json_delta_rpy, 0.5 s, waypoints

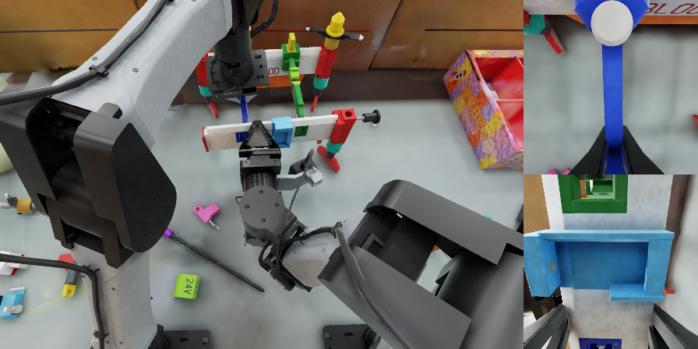R 352 6 145, 100 2 -1, -1 2 -100, 62. L 446 34 153, 23 -5 -97, 7 -100 7, 10. Camera 80 6 553, 43 -1 -90, -3 -100 0

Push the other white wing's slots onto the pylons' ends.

{"right": {"position": {"x": 0.0, "y": -1.9, "z": 1.4}, "rotation": {"roll": -0.1, "pitch": 0.3, "yaw": -1.1}, "grip": 0.22}, "left": {"position": {"x": -2.6, "y": 0.7, "z": 0.7}, "rotation": {"roll": 0.5, "pitch": 0.2, "yaw": 0.0}, "grip": 0.00}}
